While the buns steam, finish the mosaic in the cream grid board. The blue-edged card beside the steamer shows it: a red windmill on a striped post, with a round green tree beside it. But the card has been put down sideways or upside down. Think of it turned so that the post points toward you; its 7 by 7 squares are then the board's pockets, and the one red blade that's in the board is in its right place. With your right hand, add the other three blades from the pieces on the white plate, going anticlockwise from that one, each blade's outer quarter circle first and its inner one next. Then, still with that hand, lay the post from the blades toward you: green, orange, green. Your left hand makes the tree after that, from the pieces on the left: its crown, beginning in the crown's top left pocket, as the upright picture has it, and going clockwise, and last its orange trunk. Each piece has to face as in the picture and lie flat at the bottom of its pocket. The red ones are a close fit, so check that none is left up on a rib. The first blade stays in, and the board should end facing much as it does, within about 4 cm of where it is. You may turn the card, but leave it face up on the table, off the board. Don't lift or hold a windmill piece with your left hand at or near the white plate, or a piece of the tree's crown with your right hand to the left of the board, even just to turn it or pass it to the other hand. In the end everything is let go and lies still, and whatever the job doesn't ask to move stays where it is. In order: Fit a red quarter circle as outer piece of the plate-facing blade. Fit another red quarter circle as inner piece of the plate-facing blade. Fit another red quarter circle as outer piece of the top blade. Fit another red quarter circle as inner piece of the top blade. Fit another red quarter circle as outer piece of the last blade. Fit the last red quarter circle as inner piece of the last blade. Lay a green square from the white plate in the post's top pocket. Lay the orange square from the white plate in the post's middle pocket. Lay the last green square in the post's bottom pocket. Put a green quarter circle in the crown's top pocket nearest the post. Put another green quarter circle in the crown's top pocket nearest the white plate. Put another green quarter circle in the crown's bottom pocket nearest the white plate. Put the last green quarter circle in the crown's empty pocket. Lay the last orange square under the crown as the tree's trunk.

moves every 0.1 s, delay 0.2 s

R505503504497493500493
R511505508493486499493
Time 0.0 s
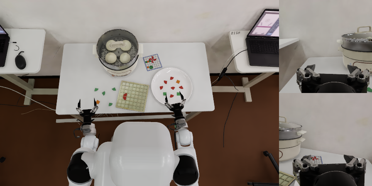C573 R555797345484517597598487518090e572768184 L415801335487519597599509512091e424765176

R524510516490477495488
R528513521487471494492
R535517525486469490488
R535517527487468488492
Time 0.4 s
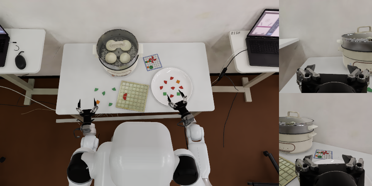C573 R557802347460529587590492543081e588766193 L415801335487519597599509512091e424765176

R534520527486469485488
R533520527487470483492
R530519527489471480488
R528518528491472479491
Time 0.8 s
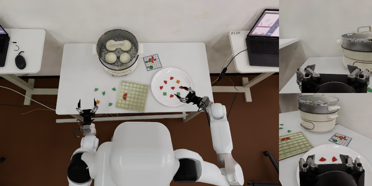C573 R567812352433553552559495580068e613757225 L415801335487519597599509512091e424765176

R522515529493473478487
R516515529494474477491
R509517526497475477488e483482570
R505519523499475476492e483480559
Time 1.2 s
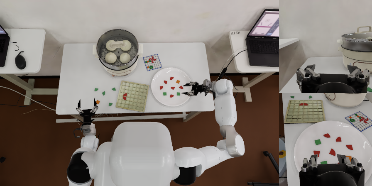C573 R579824357440579514520498598054e615751258 L415801335487519597599509512091e424765176

R508522517501474473488
R505522515503474474492
R500521511505477478495
R498521507506480480500e496493511
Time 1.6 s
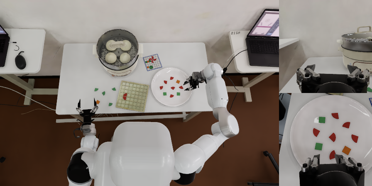C573 R585833364472596496484499599041e609746279 L415801335487519597599509512091e424765176

R498516504505485485500e501491506
R500512501504488488500
R502504501503494494500
hold
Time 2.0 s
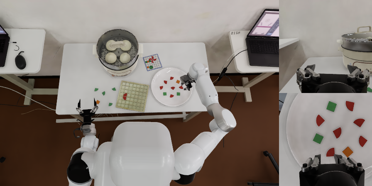C573 R585841366498600499459500591038e607744283 L415801335487519597599509512091e424765176

hold
hold
hold
hold
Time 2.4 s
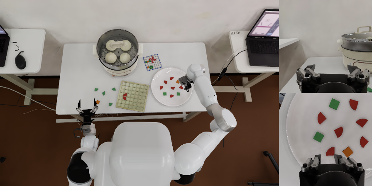C573 R585842367501600501456500590038e607744283 L415801335487519597599509512091e424765176

R499501503
R498502506
R498502506
R498502506
R498503505e498494507
R498505503e499493507
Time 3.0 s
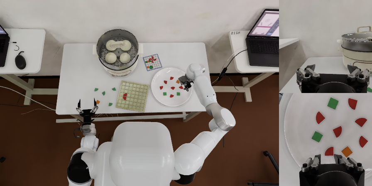C573 R585843368501600501457500590038e606744284 L415801335487519597599509512091e424765176

R501504502
R502505502
R500506502
R499505501
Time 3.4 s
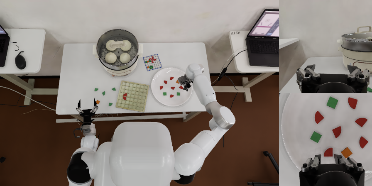C573 R585845368501600501456500590038e606743286 L415801335487519597599509512091e424765176

R499503500
R500503500
R500503500e500495504
R499503500e500494504
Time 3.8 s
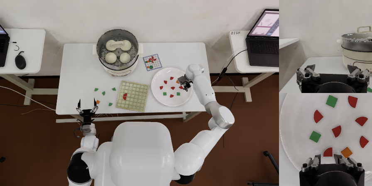C573 R585846369501600501457500590038e605743286 L415801335487519597599509512091e424765176

R500500500
hold
hold
hold
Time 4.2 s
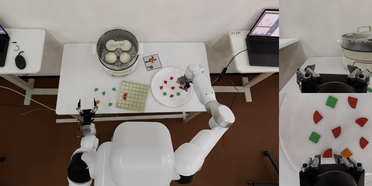C573 R584847369501600501456500590038e605742287 L415801335487519597599509512091e424765176

R500501500
hold
R500501500500500500481
R500501500500500500481
R500501500500500500486
hold
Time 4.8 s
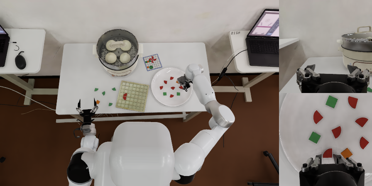C573 R584847369501600501456500590029e605742287 L415801335487519597599509512091e424765176

hold
hold
R500501500500500500506
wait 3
R494490499500498500500
R488478498500497500500
R466473495500490500500
R448474493501484500500
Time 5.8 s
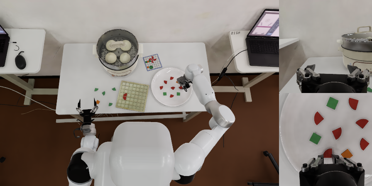C573 R583845368501600500455500589024e606741287 L415801335487519597599509512091e424765176

R433483491501481501500
R429490489501480501500
R428494488500479501500e482498520
R426496488500479501500e478497524
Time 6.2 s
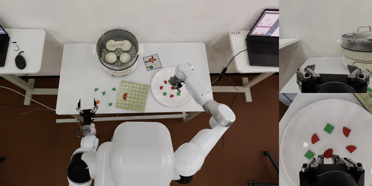C573 R564838365502600501438500579024e605740289 L415801335487519597599509512091e424765176

R427496490501479500500
R426496489501479500500
R426498487500479501500
R426498488500479501500
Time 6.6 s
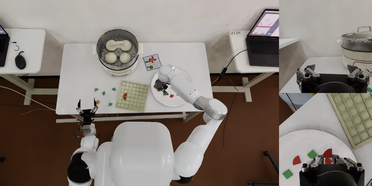C573 R537837360501600501419500559024e596741297 L415801335487519597599509512091e424765176

R427501488500479500500e457496527
R427503488500480500500e453494527
R438508491501482500500
R445512492501485501500
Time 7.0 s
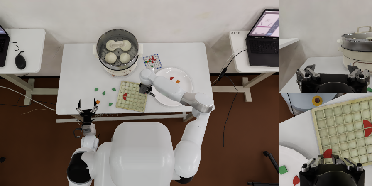C573 R510838355501600501406500534024e581742306 L415801335487519597599509512091e424765176

R466516494500491500500
R479518495499495500500e479500506
R492512498e490496505
R499502500
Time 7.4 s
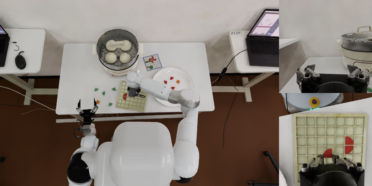C573 R493844353500600502402499517024e568743311 L415801335487519597599509512091e424765176

R499497502
R499498501
hold
hold
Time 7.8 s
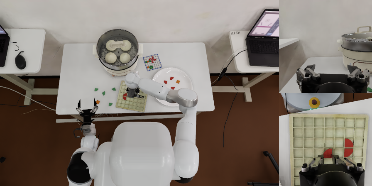C573 R492846353500600501401500516024e566743312 L415801335487519597599509512091e424765176

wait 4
R499501499
R499503497500501500500
R499503497
R499504498
R500504499
R500504499e499494503
R501504499e499493504
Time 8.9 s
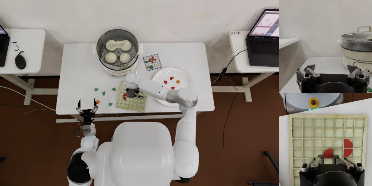C573 R491846352500600501401500517024e565742312 L415801335487519597599509512091e424765176

R502502502
R501501502
R500502501
R500502501
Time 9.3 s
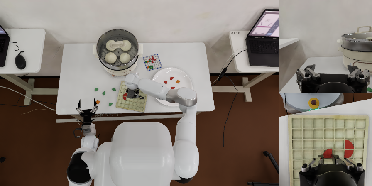C573 R491847352500600501401500517024e565741313 L415801335487519597599509512091e424765176

R500503501
R500503500
R500504500
R501504500
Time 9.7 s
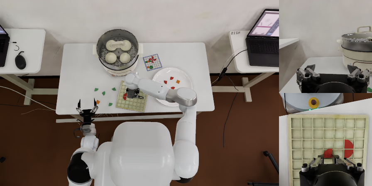C573 R491847352500600501401500517024e565741313 L415801335487519597599509512091e424765176

R500500500
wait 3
R500500500500500500514
R501499501500500500513
R497499501500500500510
R494499502
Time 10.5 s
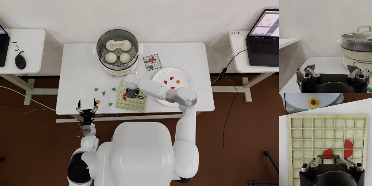C573 R491847352500600501401500517030e565741313 L415801335487519597599509512091e424765176

R492499502
R493499502
R497499500
R501498498
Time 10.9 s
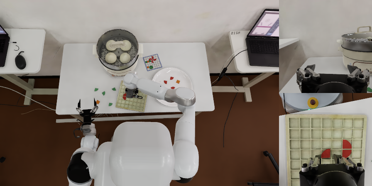C573 R489847352500600501401500517036e563741313 L415801335487519597599509512091e424765176

R501498493e504495502
R500499490e504495502
R492500490
R485501491
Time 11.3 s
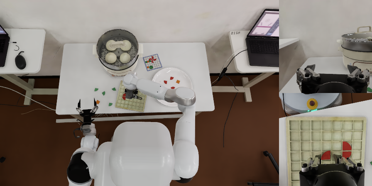C573 R489847351500600501401500517036e563741313 L415801335487519597599509512091e424765176

R487500497
R493501502
R500501507
R500500507
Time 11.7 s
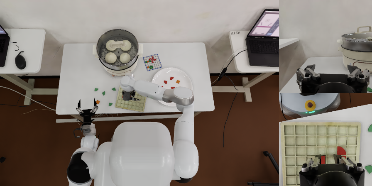C573 R484847349500600501401500517036e561741314 L415801335487519597599509512091e424765176

R500498505
R500496504
R506497504501500500480
R511498504501500500480
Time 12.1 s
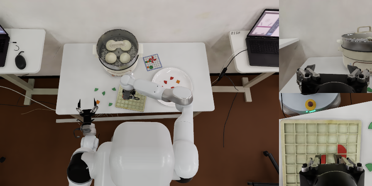C573 R485847350500600501401500517036e560740314 L415801335487519597599509512091e424765176

R513499503500500500485
R510500502
R508501502500500500492
R507502502500500500492e504495501
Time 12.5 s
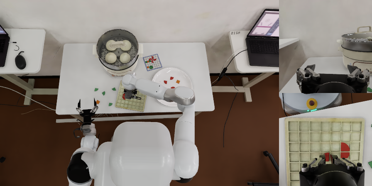C573 R488846351500600502401500517017e562740314 L415801335487519597599509512091e424765176

R508502502500500500494e504495501
R506503502
R503505501
R502505500
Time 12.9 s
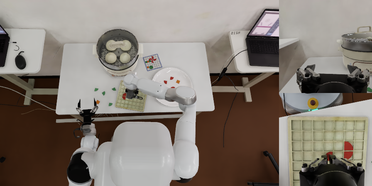C573 R490847351500600501401500517009e564739314 L415801335487519597599509512091e424765176

R502504500
R502503499
R502503499
R502503499
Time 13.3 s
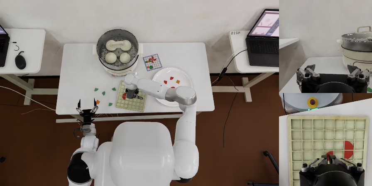C573 R490847352500600502401499517008e563739314 L415801335487519597599509512091e424765176

R502503499
R502503499
R502503499
R502498499
R502494499
R488494502
R476495507
R473496506
R476496504
R481497504
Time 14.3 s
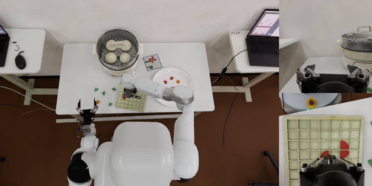C573 R486847353500600501401500517008e560739315 L415801335487519597599509512091e424765176

R482498504
R485498503
R487498502
R489499501
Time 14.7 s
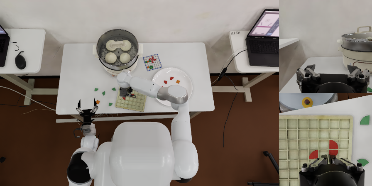C573 R479846354500600502401500517008e553739316 L415801335487519597599509512091e424765176

R493499501
R497502500
R499504499
R499506499
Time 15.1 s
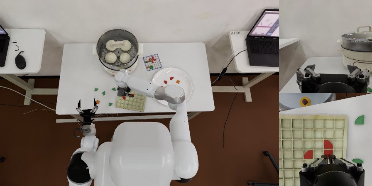C573 R476846355500600502401500517008e550739316 L415801335487519597599509512091e424765176

R499507500
R500505500
R500502500
R500502499
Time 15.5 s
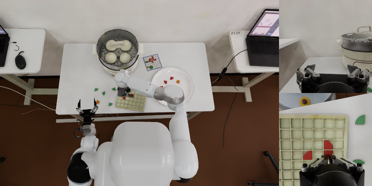C573 R476848355500600502401500517008e549740316 L415801335487519597599509512091e424765176

R500502499
R500502499
R500502499
R500502499
R500502499
R500497499
R500493499
R511491498500500500529
R520491500500500500529
R524492501500501500522
R516494501500501500506
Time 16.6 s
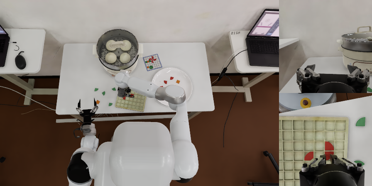C573 R477846354500600501401500516023e551739316 L415801335487519597599509512091e424765176

R512496501
R511498500
R512498501
R510498501
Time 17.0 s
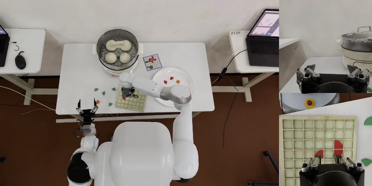C573 R484845353500600501401500517037e558738316 L415801335487519597599509512091e424765176

R508498501
R508499501
R508499501
R508499501
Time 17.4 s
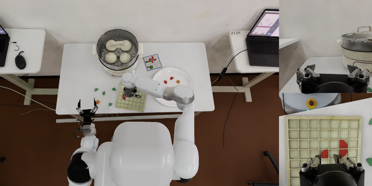C573 R487845353500600501401500517037e561738315 L415801335487519597599509512091e424765176

R505498501
R502498501
hold
hold
